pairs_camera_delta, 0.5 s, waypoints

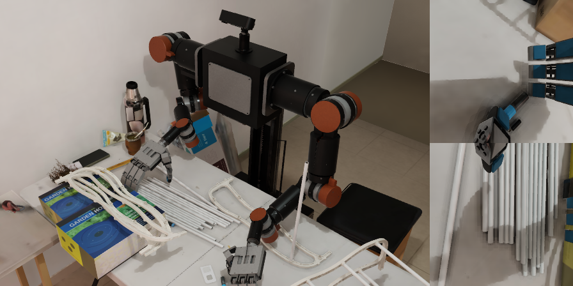R -262 175 2081, 14 72 69, 95 -28 10, 140, tips -102 -35 149, -164 -200 127, -134 -219 125, -104 -235 124. L 109 531 1626, 34 81 47, 22 42 -88, 50, tips -100 61 138, -105 124 139, -78 141 138, -49 151 132. Camera 1380, 0 -83 -56

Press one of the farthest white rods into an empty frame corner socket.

R: position x=-7 y=+35 z=-2 rotation rx=+0.0 ry=-0.1 rz=+0.2 grip=+1 thumb thumb_x=+1 thumb_y=-1 thumb_z=+0 index index_x=+0 index_y=+0 index_z=+0 middle middle_x=+1 middle_y=+1 middle_z=+1 ring ring_x=+0 ring_y=+1 ring_z=+0 | L: position x=+1 y=-4 z=-3 rotation rx=+0.2 ry=+0.3 rz=-0.4 grip=+4 thumb thumb_x=-1 thumb_y=+0 thumb_z=+0
